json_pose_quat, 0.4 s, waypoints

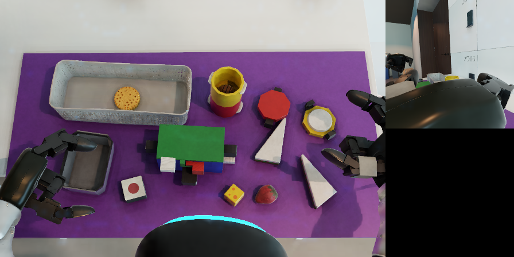R 321 -186 153, 38 86 34, 92 -39 -5, 94, tips -33 26 134, -39 136 126, -56 41 57. L 203 184 152, 12 -93 -34, 99 13 0, 82, tips 11 37 133, 10 133 136, 44 42 57. Camera 13 6 855, 37 4 -93, 8 -100 -1
{"right": {"position": [0.321, -0.186, 0.153], "rotation": [0.464, -0.488, -0.301, -0.675], "gripper": 0.094, "thumb": [-0.033, 0.026, 0.134], "index": [-0.039, 0.136, 0.126], "middle": [-0.056, 0.041, 0.057]}, "left": {"position": [0.203, 0.184, 0.152], "rotation": [0.431, 0.540, 0.615, -0.380], "gripper": 0.082, "thumb": [0.011, 0.037, 0.133], "index": [0.010, 0.133, 0.136], "middle": [0.044, 0.042, 0.057]}}

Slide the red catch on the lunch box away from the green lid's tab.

{"left": {"position": [0.292, 0.185, 0.113], "rotation": [0.241, 0.656, 0.688, -0.197], "gripper": 0.043, "thumb": [0.007, 0.052, 0.133], "index": [0.008, 0.117, 0.137]}}
